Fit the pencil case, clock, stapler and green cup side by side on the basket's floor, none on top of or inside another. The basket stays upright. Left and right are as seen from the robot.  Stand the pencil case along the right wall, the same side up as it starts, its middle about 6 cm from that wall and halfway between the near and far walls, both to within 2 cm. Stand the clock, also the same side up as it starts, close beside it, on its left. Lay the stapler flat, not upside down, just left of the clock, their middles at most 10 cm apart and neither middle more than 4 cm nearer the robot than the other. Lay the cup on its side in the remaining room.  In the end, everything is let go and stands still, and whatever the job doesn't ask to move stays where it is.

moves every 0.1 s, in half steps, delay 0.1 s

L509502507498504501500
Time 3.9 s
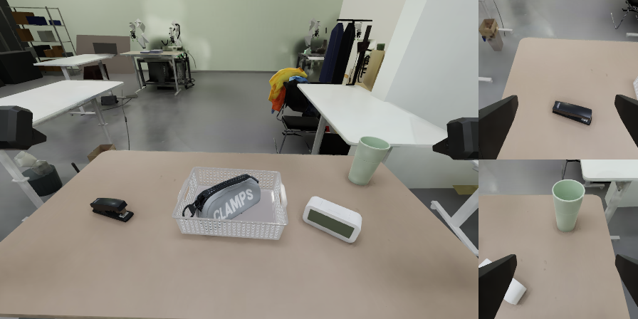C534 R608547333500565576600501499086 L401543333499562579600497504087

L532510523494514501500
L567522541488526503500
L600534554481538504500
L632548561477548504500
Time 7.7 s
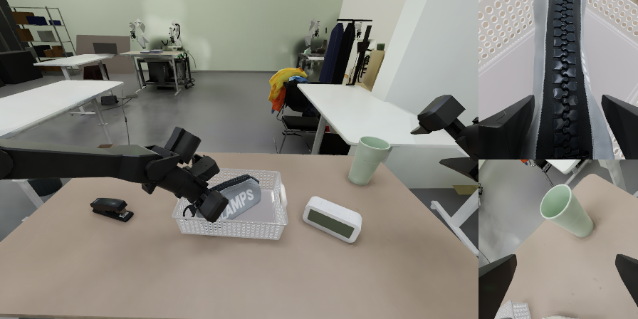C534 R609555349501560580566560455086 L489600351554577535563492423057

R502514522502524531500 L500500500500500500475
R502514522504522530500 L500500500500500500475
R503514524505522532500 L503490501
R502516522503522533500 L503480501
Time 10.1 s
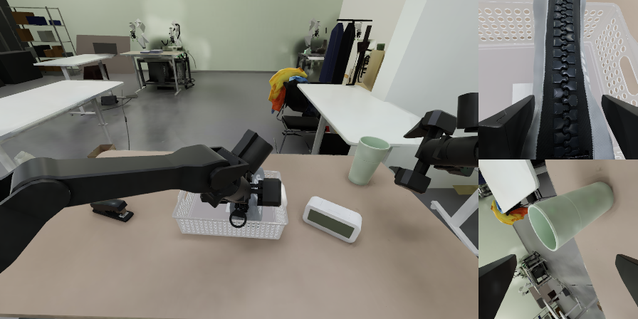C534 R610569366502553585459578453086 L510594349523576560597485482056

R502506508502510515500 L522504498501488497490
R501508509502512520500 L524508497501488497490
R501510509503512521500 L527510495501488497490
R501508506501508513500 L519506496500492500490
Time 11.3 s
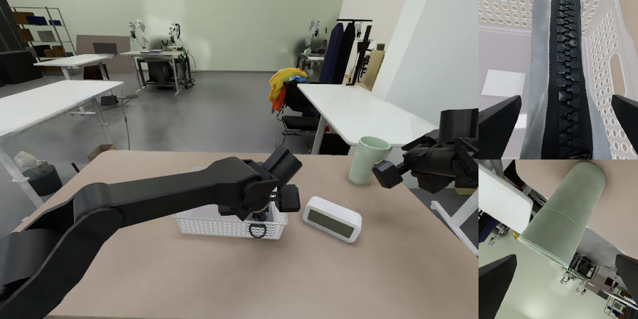C534 R611576373503549587415547477086 L518599348516576563598483495084

R503518512503518533500 L499490498
R504520511503518533500 L496482493
R502516508504514526500 L497474490
R503508505503510517500 L497470490
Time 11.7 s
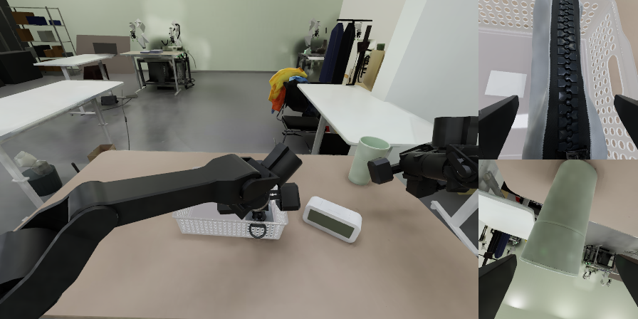C534 R612580375504548588404527489086 L517596347517576563598483494086

R500506504501506513500 L496470489
R499506503501506513500 L495470491
R502506503501508513500 L497472490
R500504504501506509500 L498480492
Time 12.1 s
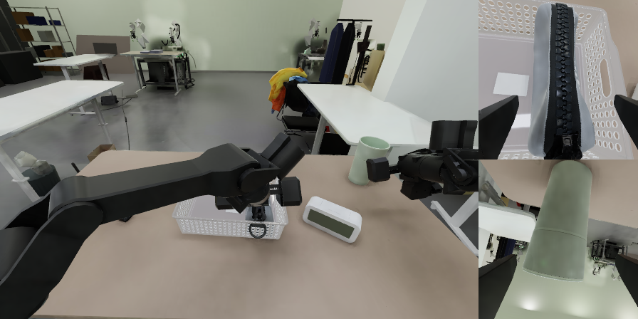C534 R612581376504547588402518495086 L517591346517576563598483494086

R502502503502504508500 L494480494
R499502503502504508500 L492480495
R499502503502504508500 L492478495
R501504502501504506500 L495478496501500497500
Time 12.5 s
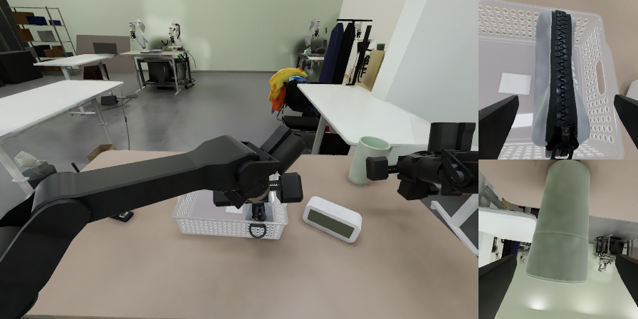C534 R612582376504547588401512498086 L516587344517576563598483494086

R501504502500502504500 L495482496
R501502502500502504500 L495484496
R501500502501502506500 L495488496
R501502502501502506500 L495488496
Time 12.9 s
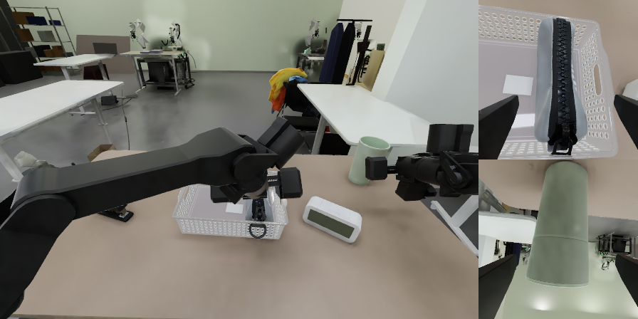C534 R612583377504546588400509500086 L515583343517575563598482494086

L496488498
R498502501499502503500 L496488498
L496490498
R501500502500502504500 L496490498
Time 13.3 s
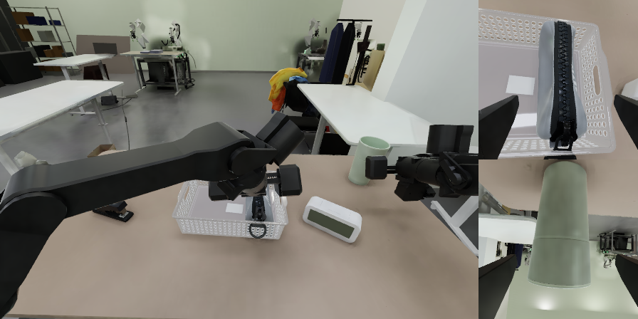C534 R612583377504546589400506501086 L514581343517575563598482494086

L499494498
L497494499499500498471
R500500500501502502500 L497494499499500498471
R498500501500502504500 L495494499499500498484
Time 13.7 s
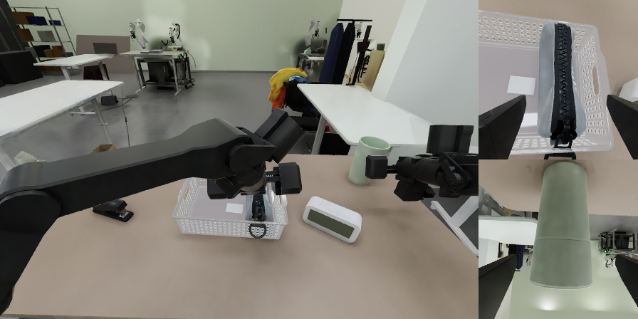C534 R613583377504546589400505502086 L514579343518575563598482494061

R501502502 L495494499499498498506
R501502502500502504500 L495492499
R500502500 L496494500
R500502500502502503500 L496492500
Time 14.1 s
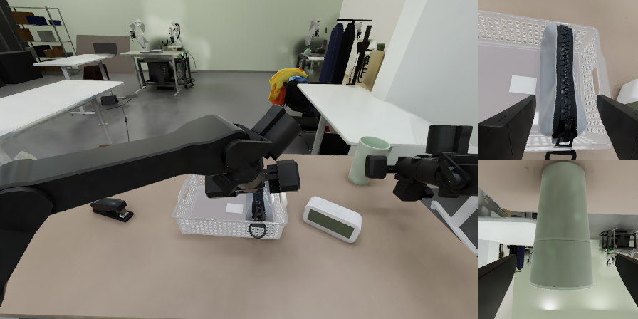C534 R613583377504546589400502503086 L513578342518576563598481495055

R500504500 L495492499
R500504500 L497494499
hold
hold
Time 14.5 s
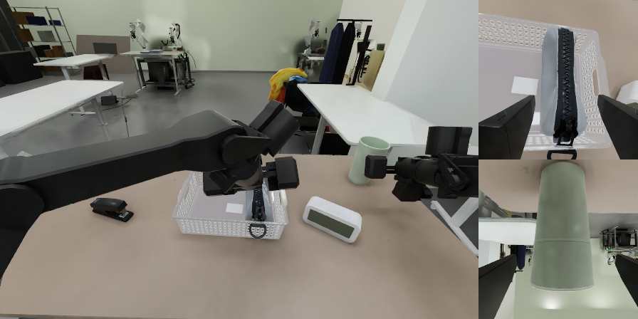C534 R613584377504546589400501504086 L512577342518575563598480495056

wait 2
L486504508497494499500
L446516530492480498500
L389530555485460498500
L336544568480440498500
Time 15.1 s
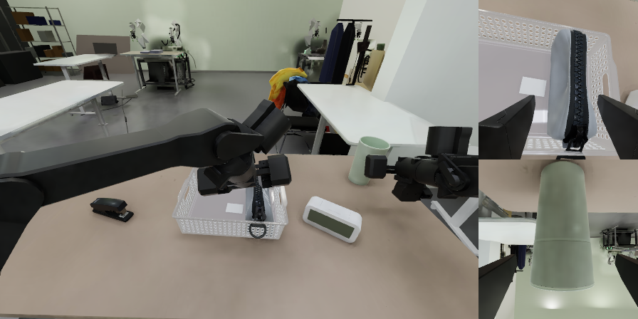C534 R613584377504545589400501504086 L505579346513578562598480504056

L298546568479426496500
L271550554476416496500
L259550530478412495500
L266546503479412496500
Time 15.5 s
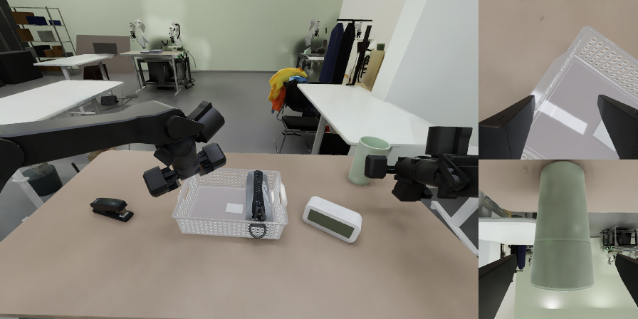C534 R613584377504545589400501504086 L463587358485586549581482556056

L289542480482418497500
L323532466487430498500
L367524465490444499500
L422512475494466501500
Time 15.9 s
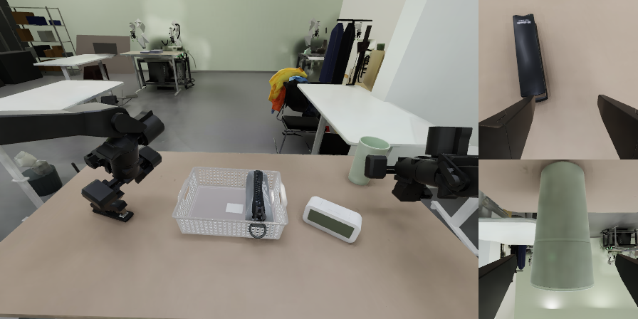C534 R613584377504545589400501504086 L424594353466590526540489591056

L469504488498486501500
L493500497
hold
hold
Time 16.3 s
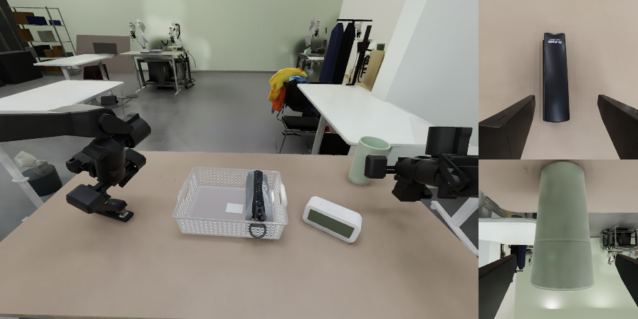C534 R613584377504545589400501504086 L418595351463591521530491595056

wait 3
R500504512 L498506497
R500510523 L495512496
R501506518 L496510498
R501506518 L496510498
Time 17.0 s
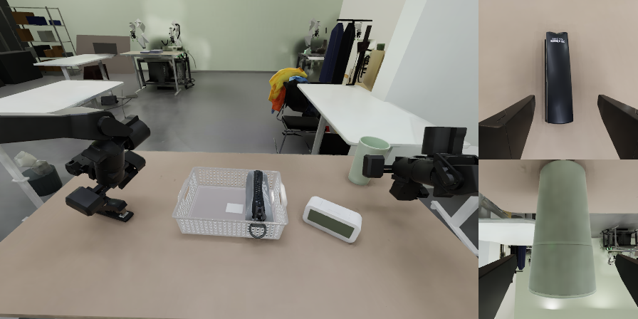C534 R613585380504546589400501504086 L417597350463591521530491595056

R502510522 L496512498
R499512526 L496516498
R500512528 L497516499
R503512524 L497514499
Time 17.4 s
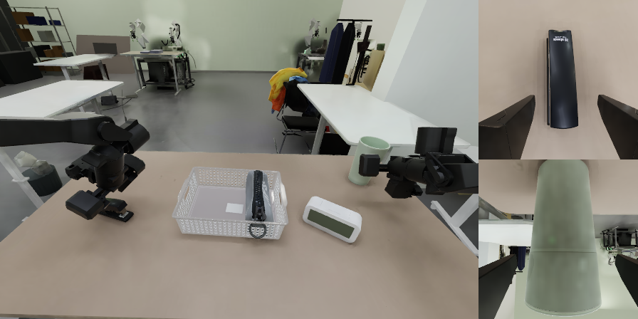C534 R613587384504546589400501504086 L416599350463591521530491595056

R503510524 L497514499
R501512525 L497514499
R500512528 L497514502
R501512525 L498516501
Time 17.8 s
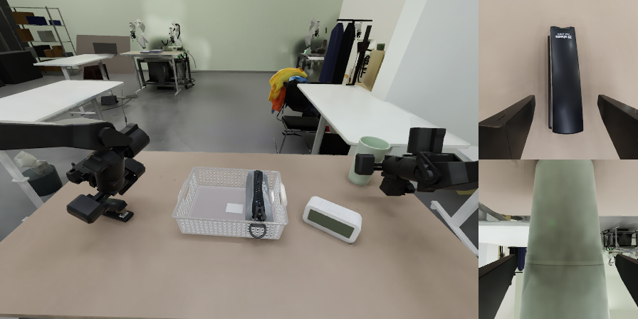C534 R613590389504546589400501504086 L416602350463591521530490595056

R501512525 L497516502
R501514525 L495516503
R500510523 L495514503
R500506516 L498510504
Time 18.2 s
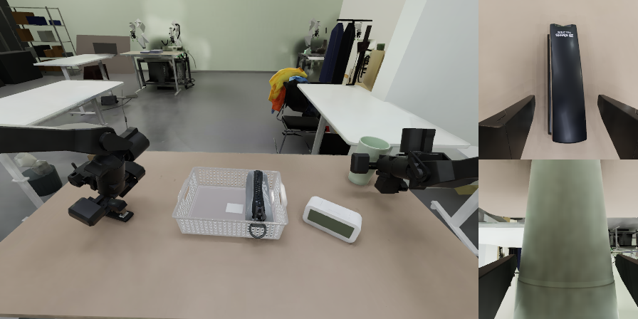C534 R613593394504546589400501504086 L415604350463590521530490595056

R501502513 L497508502
R500502507500502500467 L497504502500498500460
R499502503500502500467 L498504501500498500460
R500500500500500500477 L500502500499500498465
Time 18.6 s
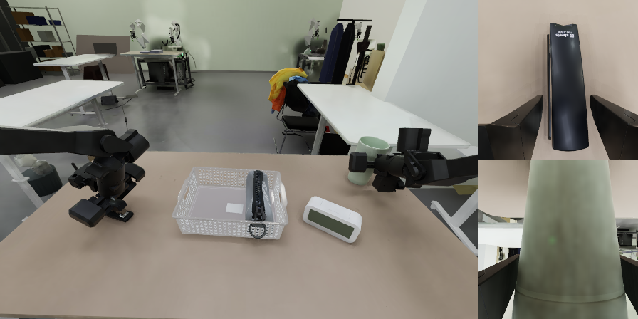C534 R613594396504546589400501504076 L415606350463590521530491595033

R500502500500500500479 L500502500499500498483
R497502499500500500479 L501502502500500500484
R500500500500500500479 L500500500500500500484
R498492501 L500496500
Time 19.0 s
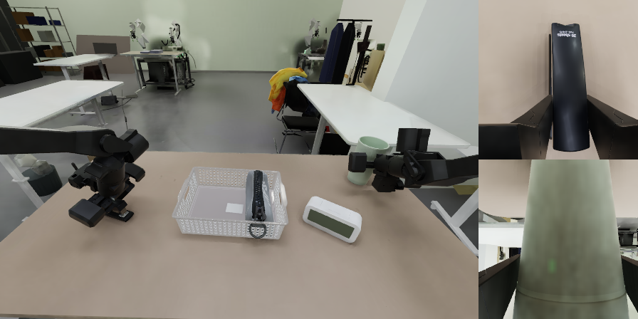C534 R613594396504545589400501505075 L415606350463591521530491595024

R498482501 L500492500
R484462505499496498490 L508478505500504500490
R469444511501492497490 L515464510502506499490
R446434519501486495490 L526450512502512499490
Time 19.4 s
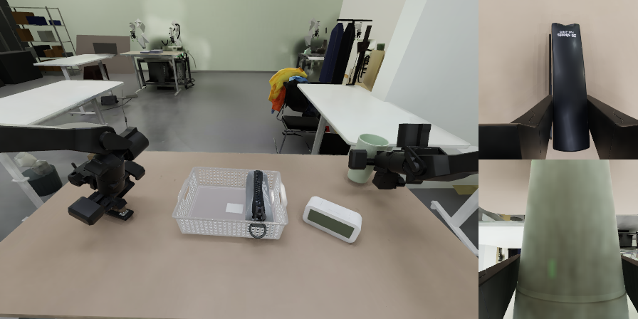C534 R612590397503547588400501503075 L415603351464591521531491595024

R431432521500482493490 L536446513500518500490
R424430518500480493490 L549442515500524500490
R422428514502480492490 L553442515499528498490
R424434506502480492490 L553444510499528498490
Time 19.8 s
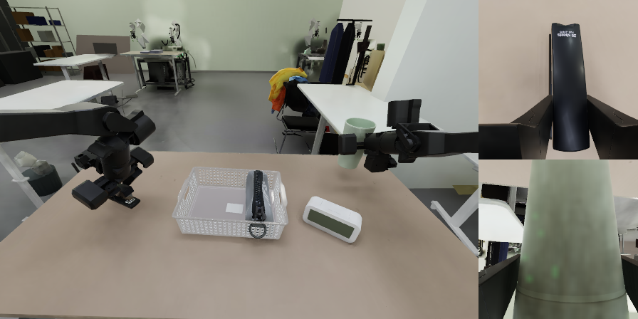C534 R598577400495547588401506491075 L423593354467591525543491590024

R428436501502482492490 L551446507500526500490
R446450500501486495490 L538460505500520500490
R466464497501490497490 L524472502500514500490
R486484499508476458490 L512488500502506499490
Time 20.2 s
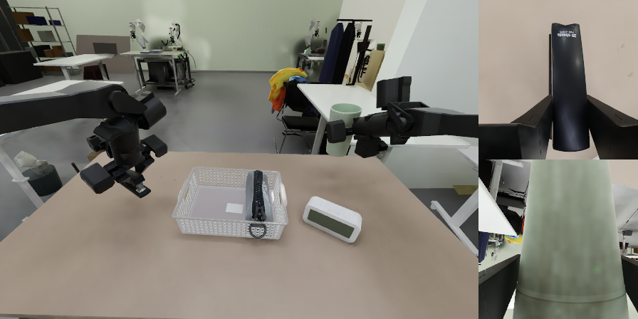C534 R585566401487547587403511480075 L432584355472592529558492581024

R496494500516458418490 L503494501
R500496500520448397490
R503496501518448398490 L501496502
R500498500518448398490 L501496502
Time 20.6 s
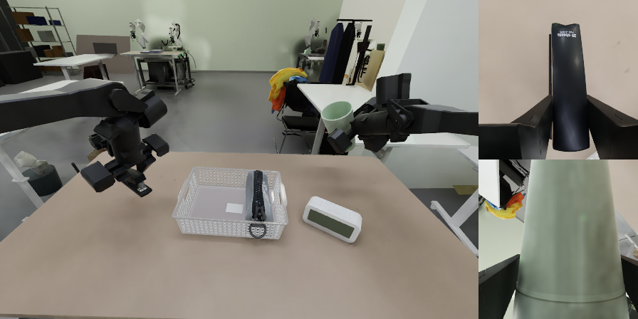C534 R584566401486546587431559457075 L433584355473592530559491580024

R498496501518448398490
R500496500512468439490
R500496500505490481490
hold
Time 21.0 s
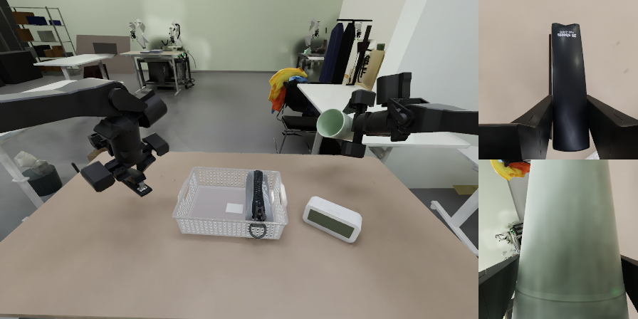C534 R584566401485546587486586452075 L433584355473592530559491580024

hold
hold
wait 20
R482500501501494497490
R430506500499478491490
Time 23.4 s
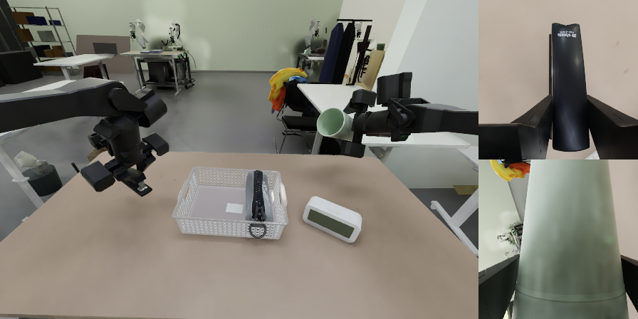C534 R584566401485546588484586452075 L433583355473592530559491580024

R360508493502458485490
R295516477505438478490
R253518455510424473490
R230518424516414472490
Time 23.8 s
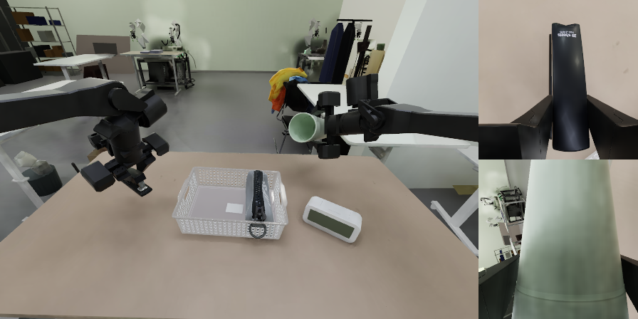C534 R554568398463547580510588453075 L433583355473592530559491580024

R225522392520410474490
R240524370523414477490
R268524355524420481490
R310520358522430487490
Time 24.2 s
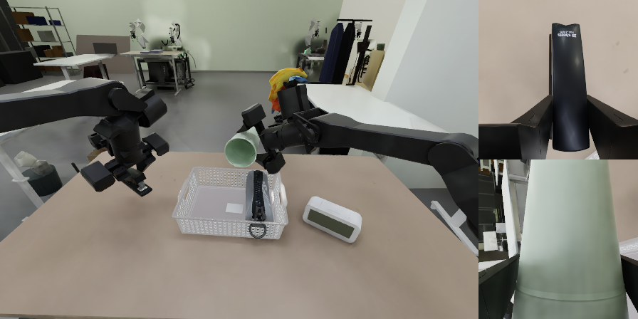C534 R500573376429547553546587483075 L433583355473592530559491580024

R362512382518446491490
R421510426511468496490
R471504471503488498490
R495500496
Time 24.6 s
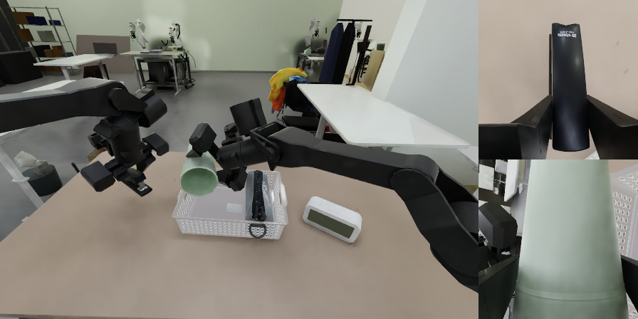C534 R476575355418547532552585509075 L433583355473592530559491580024

hold
hold
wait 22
R499510498500502496490
R502520499499506491490
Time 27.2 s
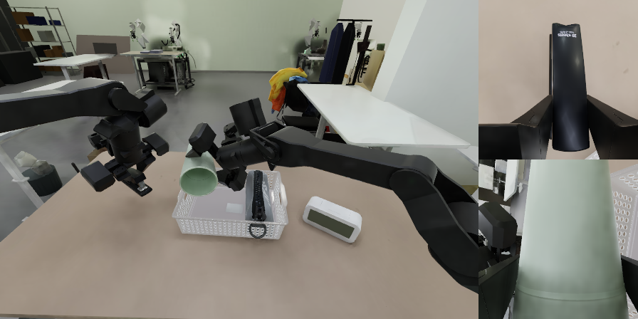C534 R476575356418547532552585508075 L433583355473592530559491580024

R500530500498508489490
R500532500498508489490
R500530500498508489490
R499530498498508489490
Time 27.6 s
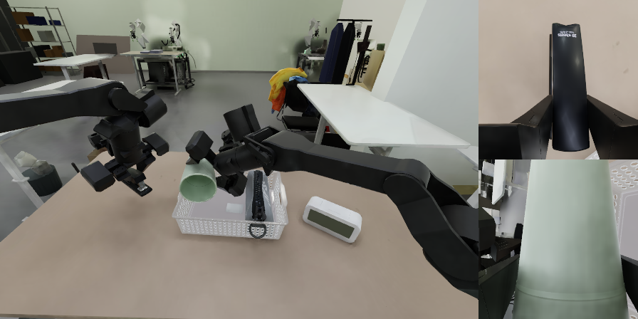C534 R476581355423553535559581505075 L433583355473592530559491580024

R499522498500506493490
R498524501499504494490
R498528501499504494490
R501516502
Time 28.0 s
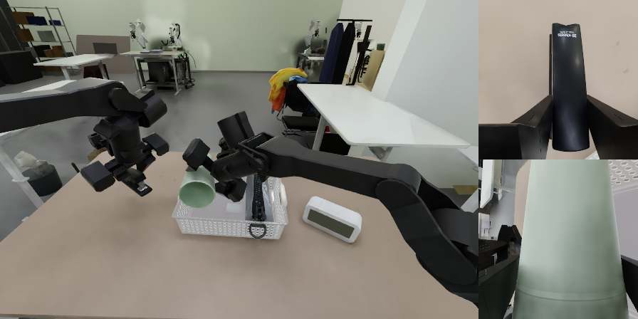C534 R476586355428558538563578502075 L433583355473592530559491580024

R501508502
hold
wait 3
L494500501498504501490
L488502503494510501490
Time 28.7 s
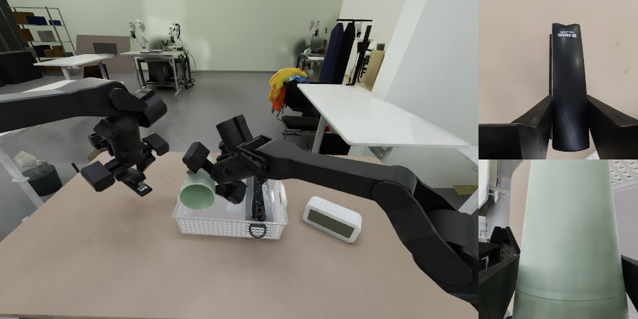C534 R476588355429559539564577501075 L433583355473592530559491580024

R499510498501502497490 L481504507491518501490
R498518501500504496490 L477504509491522501490
R497520499 L477506509493520500490
R500524500500504496490 L484506508493516500490
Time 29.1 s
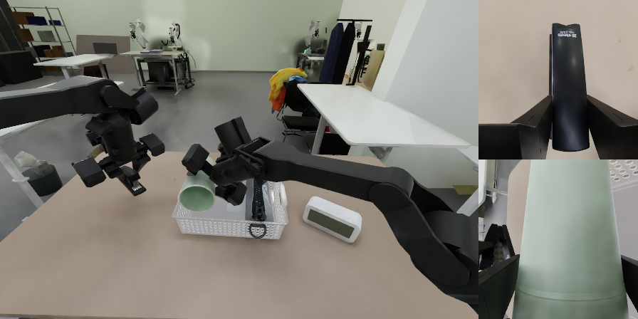C534 R476590355430560540565576501075 L429584357476593528568495573024

R500528500499504494490 L485504507495516499490
R500528500499504494490 L487500505496514500490
R500526500500504496490 L488504503496512500490
R501522502500504496490 L489500504497510499490
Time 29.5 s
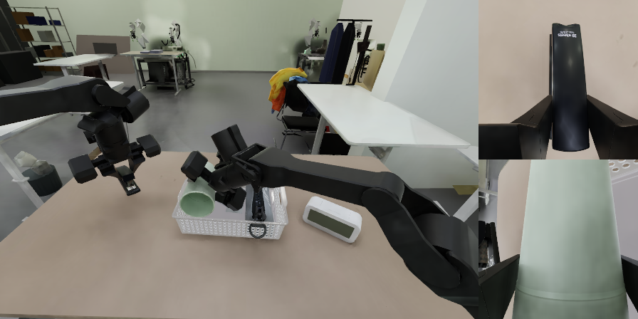C534 R476595355433562541568573499075 L426584358480594527575497566024

R501518502 L493504504497510499490
R500516500500502496490 L495502503498506501490
R500514500 L497502502498506501490
R500516500 L497502502
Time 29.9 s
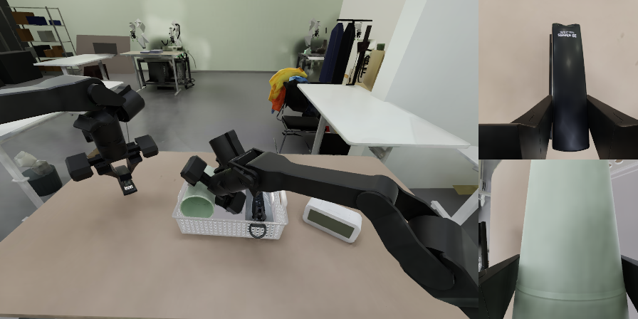C534 R476598355436564542570572497075 L424584359481595526578498562024

R500514500499502498490 L496502500497504499490
R500514500 L496502500
R500512500 L497502502500504500490
R499510498501502497490
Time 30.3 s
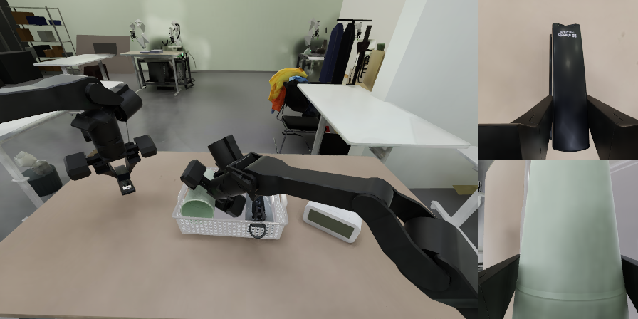C534 R476601355437565542570571497075 L423585359482595526580499561024

R500510500
R500510500
R499510498
R502510499
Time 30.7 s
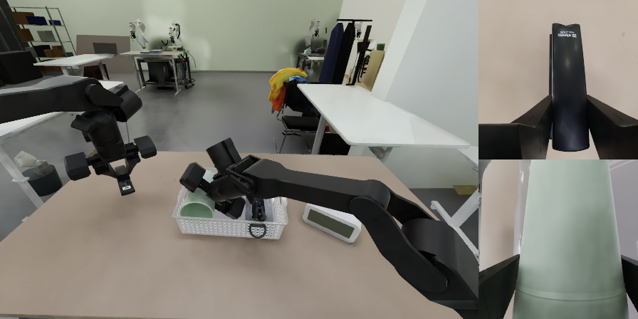C534 R476603355438565543571570497075 L423585359482595526580499559024

R502510499499500498490
R500510500
R499508498
R499504498
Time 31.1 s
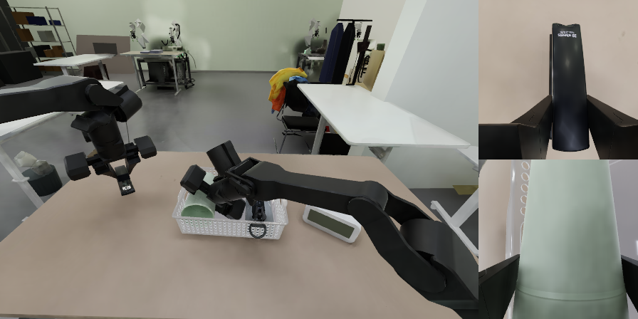C534 R476605355438566543572570496075 L423585359482595526580499559024

R500508500
R500506500499502498490
R502508499
R500504500
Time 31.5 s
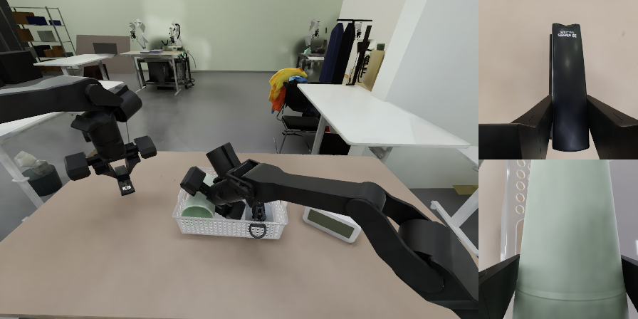C534 R476606355439567542572569496075 L423585359482595526580499559024

hold
hold
hold
hold
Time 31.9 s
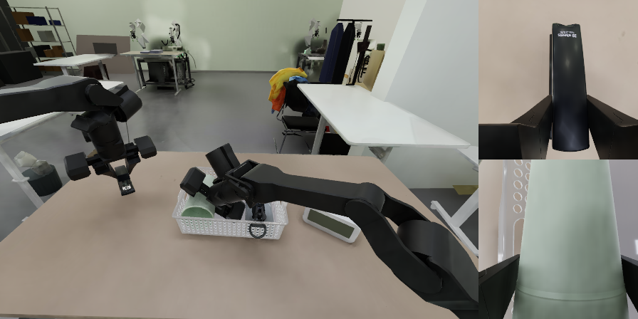C534 R476606355439567543572569495075 L423585359482595526580499559024

hold
R500498500500500500514
R500498500500500500512
R500500500500500500511
hold
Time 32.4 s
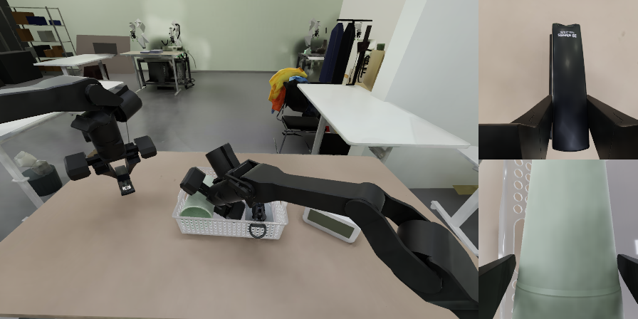C534 R476606355439567543572569495087 L423585359482595526580499559024

R503498498504500495500
R506494499508502493500
R509480495514504485500
R512468493520504479500
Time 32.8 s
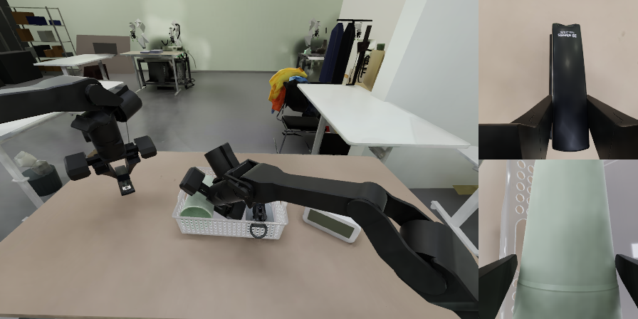C534 R476605354442567546574567497085 L423585359482595526580499559024

R516444492519504481500
R523426496515504486500
R534410498509500492500
R541404499504498495500
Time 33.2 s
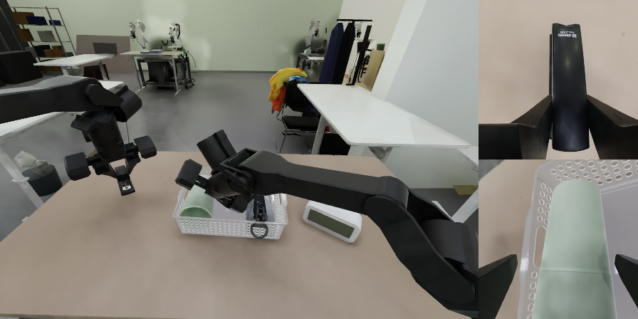C534 R480593353451568555582558502085 L423585359482595526580499559024

R555414506503496493490
R567428511504494491490
R556450511504492491500
R537470508501494495500
